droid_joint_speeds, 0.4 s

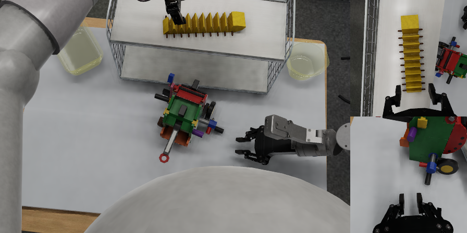R joints 32 35 -70 -50 26 -27 51, 367 -100 41, 1 83 -55, 100 1 4, 23. L joints -84 10 91 -36 -20 30 -72, 581 78 278, 4 -26 -97, -99 -15 0, 50. Camera 96 34 1021, 32 4 -95, 11 -99 0

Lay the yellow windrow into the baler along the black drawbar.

[0.00, 0.00, 0.00, 0.01, 0.00, 0.00, 0.00, 0.67, 0.05, -0.06, 0.00, 0.08, 0.00, -0.04, 0.03, 0.29]
